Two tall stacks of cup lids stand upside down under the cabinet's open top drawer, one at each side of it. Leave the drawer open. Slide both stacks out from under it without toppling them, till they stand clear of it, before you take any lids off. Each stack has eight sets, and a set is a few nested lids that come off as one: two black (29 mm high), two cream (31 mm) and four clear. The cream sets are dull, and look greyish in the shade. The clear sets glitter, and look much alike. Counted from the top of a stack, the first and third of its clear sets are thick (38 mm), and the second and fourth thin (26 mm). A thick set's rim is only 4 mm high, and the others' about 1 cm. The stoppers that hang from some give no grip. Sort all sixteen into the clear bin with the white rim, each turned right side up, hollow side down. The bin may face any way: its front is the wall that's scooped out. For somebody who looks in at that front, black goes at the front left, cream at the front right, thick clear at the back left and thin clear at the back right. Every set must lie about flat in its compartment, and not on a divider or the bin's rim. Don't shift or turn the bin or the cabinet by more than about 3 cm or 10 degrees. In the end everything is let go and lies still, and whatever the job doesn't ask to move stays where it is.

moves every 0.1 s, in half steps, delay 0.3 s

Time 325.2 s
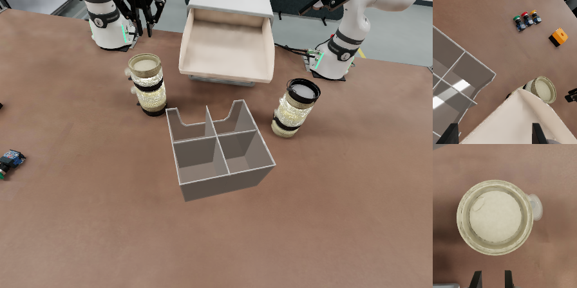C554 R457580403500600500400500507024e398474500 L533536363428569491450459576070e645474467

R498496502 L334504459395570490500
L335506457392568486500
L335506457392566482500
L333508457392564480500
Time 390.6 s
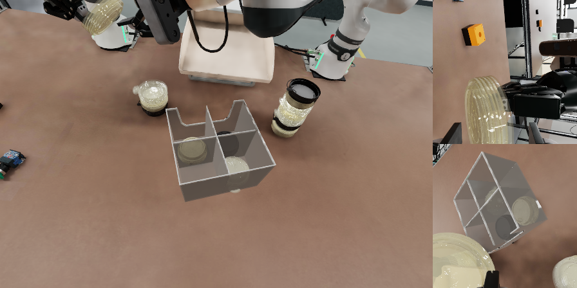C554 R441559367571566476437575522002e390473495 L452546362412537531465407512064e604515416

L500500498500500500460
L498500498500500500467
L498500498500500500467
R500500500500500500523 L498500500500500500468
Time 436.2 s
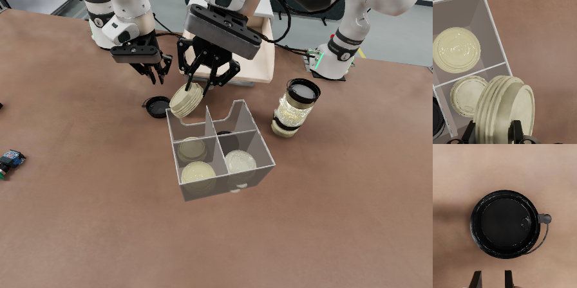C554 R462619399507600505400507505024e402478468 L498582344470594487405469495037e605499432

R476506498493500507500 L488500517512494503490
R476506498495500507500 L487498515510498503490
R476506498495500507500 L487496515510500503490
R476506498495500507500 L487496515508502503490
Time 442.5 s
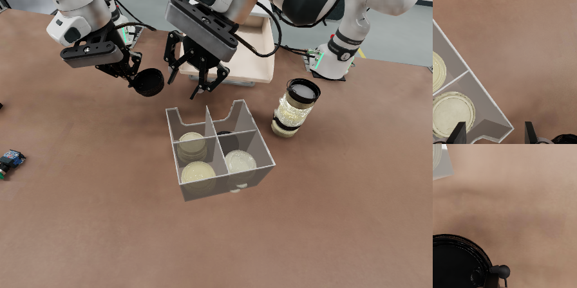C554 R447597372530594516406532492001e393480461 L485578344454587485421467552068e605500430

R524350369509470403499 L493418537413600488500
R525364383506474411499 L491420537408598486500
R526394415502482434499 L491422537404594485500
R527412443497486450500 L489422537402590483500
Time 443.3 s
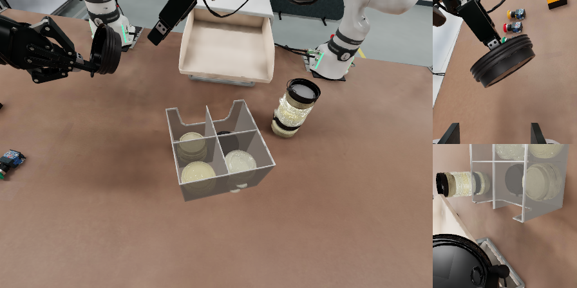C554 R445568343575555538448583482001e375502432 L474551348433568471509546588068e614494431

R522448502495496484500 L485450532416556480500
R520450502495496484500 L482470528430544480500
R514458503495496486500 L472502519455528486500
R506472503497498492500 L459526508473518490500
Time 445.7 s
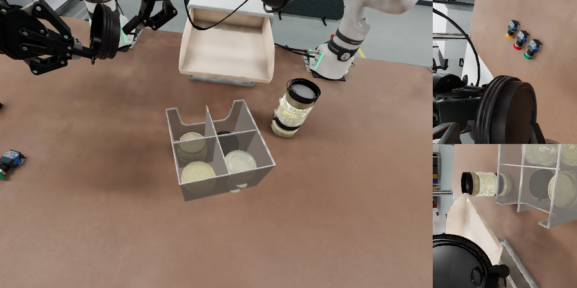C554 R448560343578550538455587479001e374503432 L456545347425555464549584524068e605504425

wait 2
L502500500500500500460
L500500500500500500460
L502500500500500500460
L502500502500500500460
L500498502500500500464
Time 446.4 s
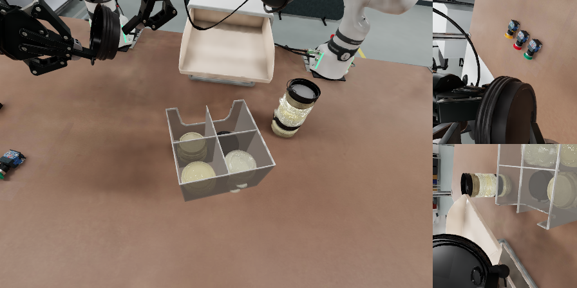C554 R448560343578550538455587479001e374503432 L456545347425555464549584524049e605504425

L500498502500500500464
R502500500500500500524 L500498502500500500464
R502500500500500500524
R500498500500500500523
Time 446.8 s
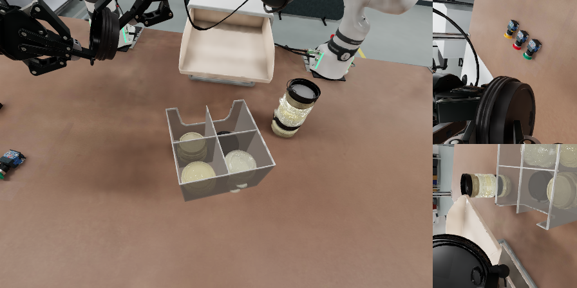C554 R448560343578550538455587479001e374503432 L456546347425555464550583524037e605504425

R498498498500500500510
R479486490 L504500502502500500490
R460474480 L508502501504498500490
R444456483 L536518499526490496490
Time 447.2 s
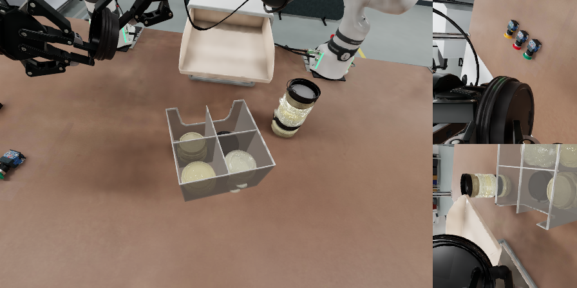C554 R448560343578550538455587479024e374503432 L456546347425555464550583524036e605504424

R437442488 L564536498545482492490
R443430513 L614560497577466481490
R455424538 L655578502600454475490
R465416561 L683592507611438464490
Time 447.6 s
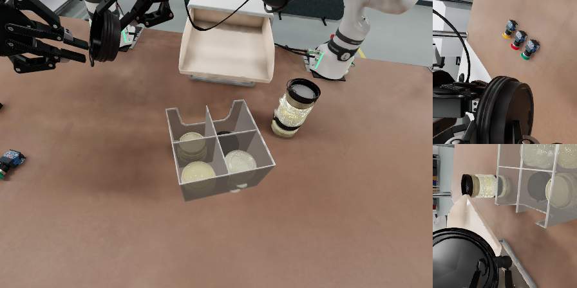C554 R443556341578550537455587478024e373503432 L458548346427559466549580533035e607503424

R473412579 L694596514613428457490
R479426576 L693598518608416450490
R482442570 L683598519601410444490
R488466549 L660590515587410442490
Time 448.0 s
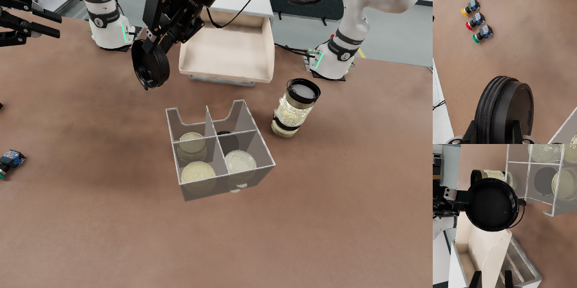C554 R437545346579549538456587478024e372498437 L483561343448584485542540581035e614500422

R495484533 L636584512575414443490
R498494520 L587572508556434455490
R499498512 L547564506541450466490
R499498508 L503546508525472484490
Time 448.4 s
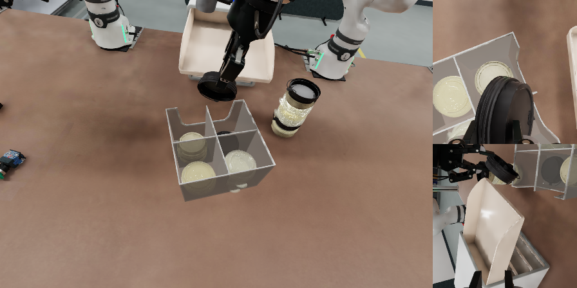C554 R434537354577551537454586478024e373491444 L517575344483598510499489599035e616501419

R497494506 L479526508516488497490
R496492504 L469510511508498503490
R496492504 L471500513507502505490
R498494504 L475498512507502505490
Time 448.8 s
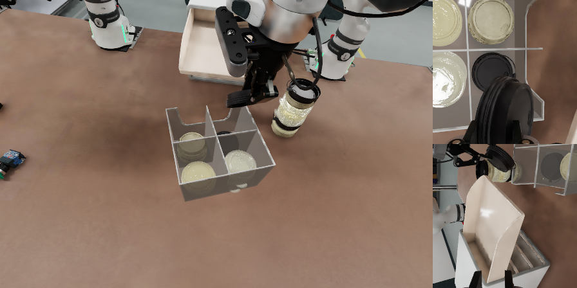C554 R435538354577551538454586479024e373491445 L527583343496597523474477594035e613508415

R500498504 L477502512507504505490
L477506510507504505490
L482508506505504506490
L490508501
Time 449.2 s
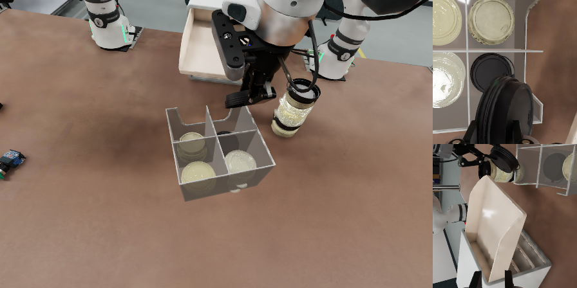C554 R434537355578550538455587479024e373491446 L525582344496597523474476593035e612510414

L498504498
hold
L502496500
L502494502
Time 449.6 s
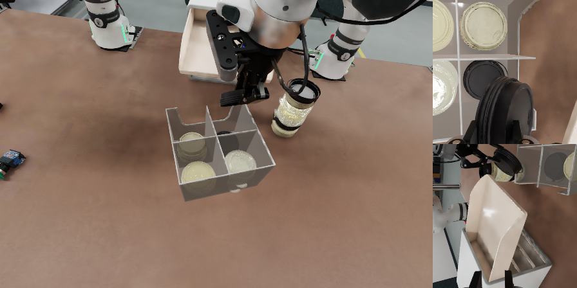C554 R434537355578550538455587479024e373490446 L523583345494596526475474593035e610511413

L502496502
L502498502
L502498502
L502498502
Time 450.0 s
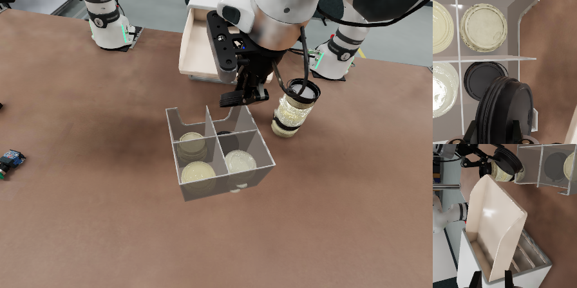C554 R435537355578550538455587479024e373490446 L523583345493597525476474593035e610512413

L502498502
L502498502
L502498502
L502498502
L502498502
L502498502
L502498502
L502498504
L502508504
L501520506
L499550508
L495576511498498500490
L493602513
L491616515496500498490
L493610515
L495598511
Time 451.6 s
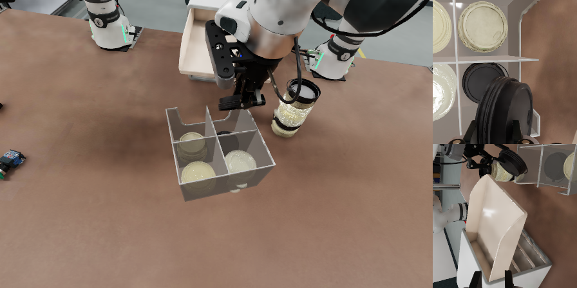C554 R435537355578550538455587479024e373490446 L522591346494596525476474593035e610512413

L492580505
L492566501
L492554497
L491548495
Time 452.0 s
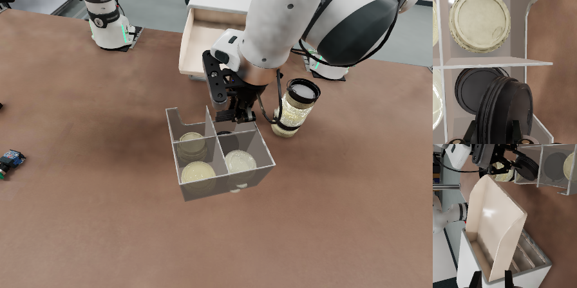C554 R434537355578550538455587479024e373490446 L522605349494596526475473593035e610512413

L491538493
L491530491
L491524491
L491520489494502501490
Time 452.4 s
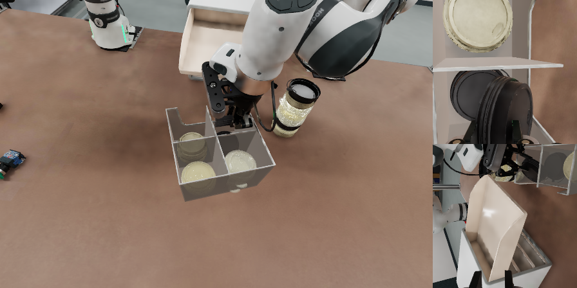C554 R434537355578550538455587479024e373490446 L522610350494596526475473593034e610513413

L491518489494502501490
L493518491
L495516492496502498514
L497514494496502498507
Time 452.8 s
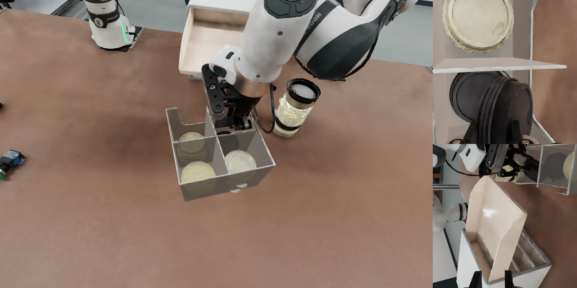C554 R434537355578550538455587479024e373490446 L521611350493596526475474593034e610513412

L497508494496500498507
L497502494
L501492494
L501482494
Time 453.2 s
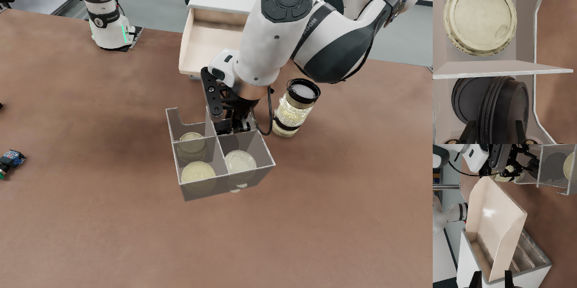C554 R434537355578550538455587479024e373490446 L521613349493597524476475594043e610514412

L503460492
L505440487
L513404489
L522376494
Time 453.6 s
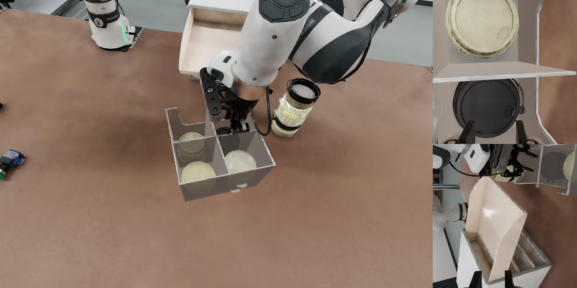C554 R434537355578550538455587479024e373490446 L520613348493597523476476594041e609514412

L545356510501488494500
L569348526499476490500
L608342556497458486500
L642338583495446484500
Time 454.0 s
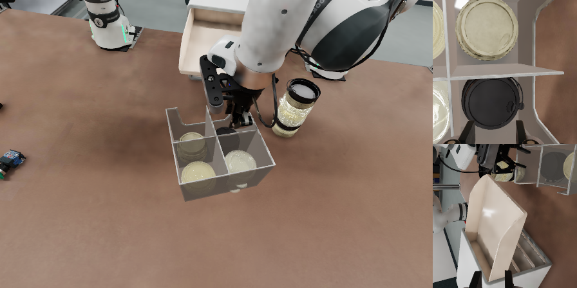C554 R434537355578550538455587479024e373490446 L521600346493597522476477594041e611510414

L675358608492436483483
L696378626492430483483
L703422634491424485484
L699460636489422489500
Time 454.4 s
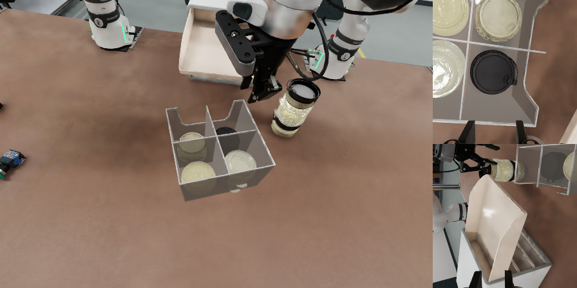C554 R434537355578550538455587479024e373490446 L533577350495599516455484588040e620495425

L693502633487420495500
L689528631488420497500
L668560619488428501500
L646580607490436503500
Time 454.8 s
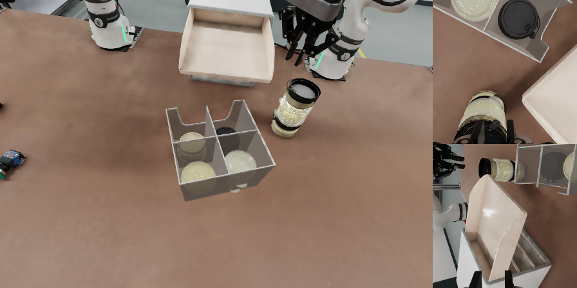C554 R434537355578550538455587479024e373490446 L559566365501600507426496567024e636479448

L604572583493454507500
L570554562497466506500
L538526539499478508500
L518504524501484508500
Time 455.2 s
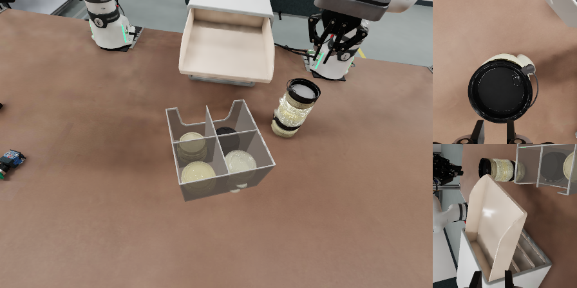C554 R434537355578550538455587479024e373490446 L581576378504600500409503542024e647474467

L507494515501488508500
L505490514501488508500
L505490514501490508500
L505490514503490508500
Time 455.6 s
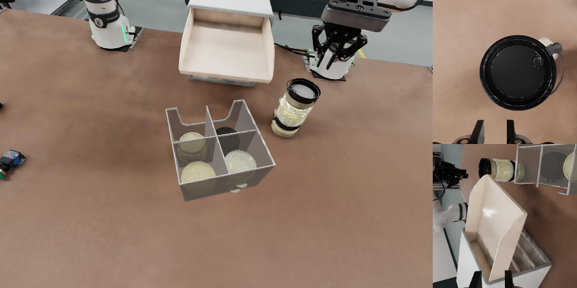C554 R434537355578550538455587479024e373490446 L585581381504600499407504537024e650474473

L505490514501492508500
L507492511500494504500
L505496508
L502498504
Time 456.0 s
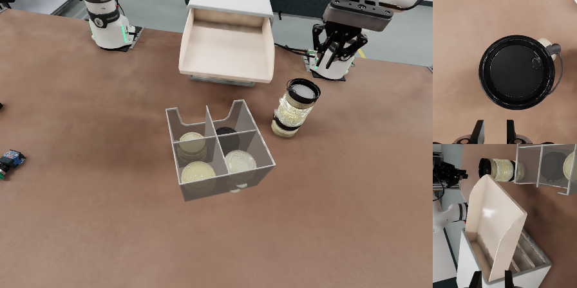C554 R434537355578550538455587479024e373490446 L585580382501600500406501534024e650474474

hold
L498504498
L496504498
L496504498
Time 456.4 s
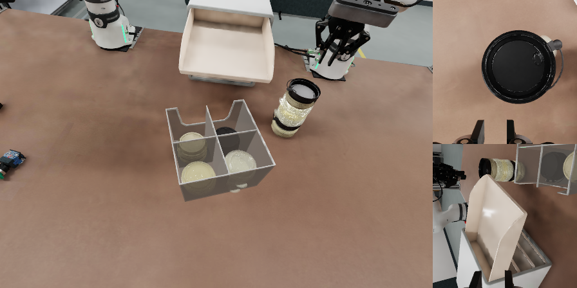C554 R434537355578550538455587479024e373490446 L586579383500600499405500532024e652474476

L496502496
L496502496
L496502496
L496502496
L496502496
L496502496
L496502496
L496502496
L496502496
L496500496
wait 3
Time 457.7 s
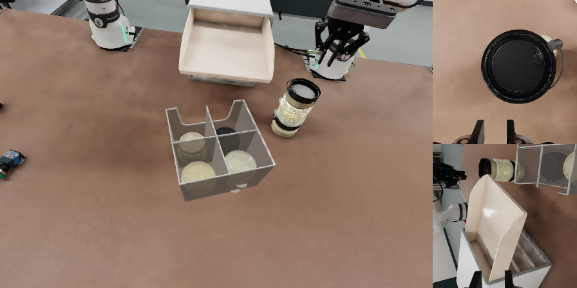C554 R434537355578550538455587479024e373490446 L586580383500600500405500532024e651474476

hold
hold
hold
L501506494
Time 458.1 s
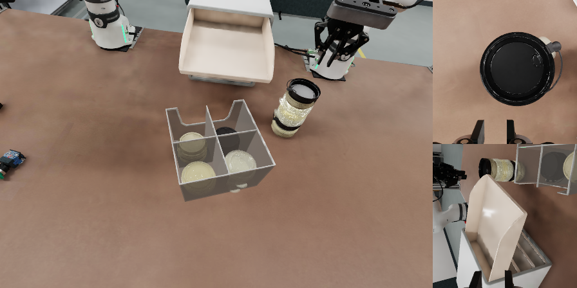C554 R434537355578550538455587479024e373490446 L585580382500600500405500532024e650474474

L503514486
L502534462
L502552438
L507566423
L508572417
L510566431500506496500
L509556449500506496500
L511542467498508496500
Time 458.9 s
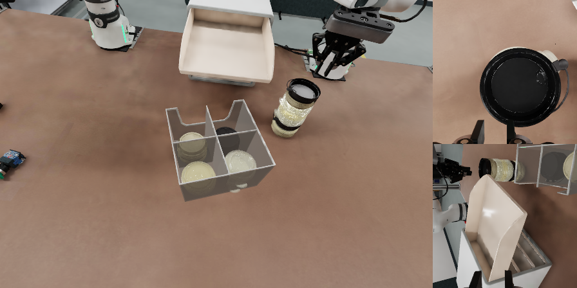C554 R434537355578550538455587479024e373490446 L585587375499600500405498530024e648474467

L512530479498508496500
L515516487496508496500
L515512491496506496500
L515510493496506496500
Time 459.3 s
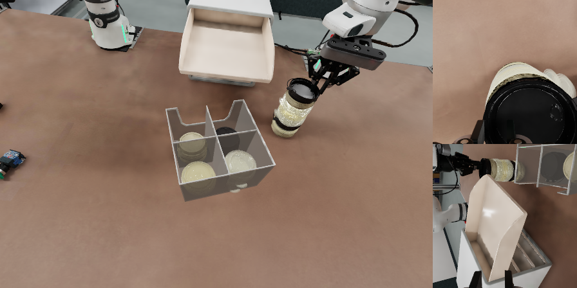C554 R434537355578550538455587479024e373490446 L584595370498600502405498530024e644475459

L515510493496506496500
L515510493498506496500
L516510495498506496500
R514502499490498497500 L516510495498506496476
R530504497481496494500 L512508497498504498476
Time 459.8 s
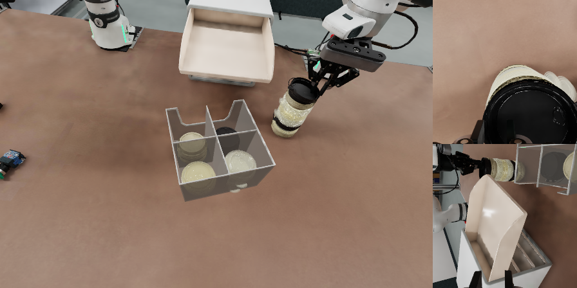C554 R434537355578550538455587479024e373490446 L584595369499600501405498530024e644475458

R574510497457490486540 L508506499498502498478
R614514499438484482540 L504502502500502500494
R657522504414478480540 L500496502
R682528509400474481530 L500492500
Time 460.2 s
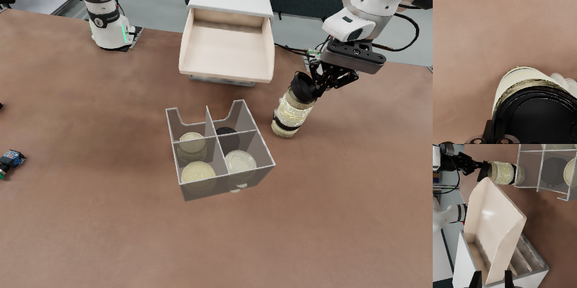C554 R437537353579551535458586470025e375489447 L586597369500600500405500532000e644475458

R692532512390472486517 L500484500
R690536513385470491500 L500476500
R686536511383468497500 L500462500
R681536507384468501500 L500448500
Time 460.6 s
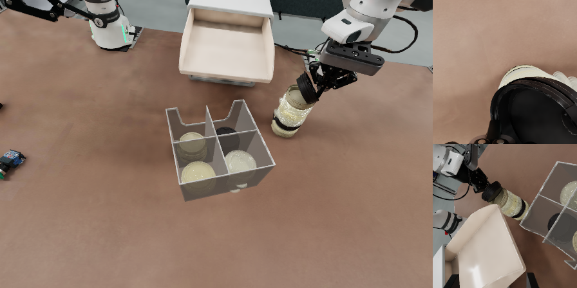C554 R464539350582553519475564428067e383484453 L586597369500600500406500533000e644475457

R681532503384466507500 L502420504
R683528499384464511500 L505396508
R686524497387464516500 L502386504504500504500
R692524492387462520500 L502386500507500509500
